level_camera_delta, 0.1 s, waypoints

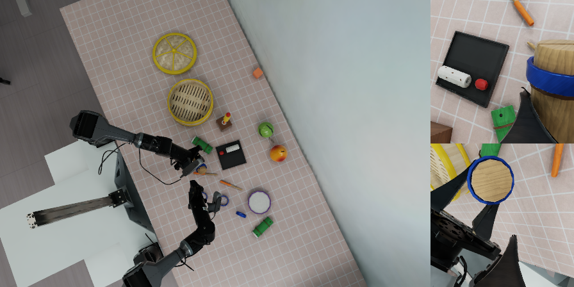R -93 1056 -61, -31 70 64, -12 64 -76, 62. L -73 1091 50, 54 81 -22, -74 32 -59, 38. Camera 1199, 0 99 12, 100 0 0

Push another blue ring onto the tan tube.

R493523458470503489501 L499502502501500501495
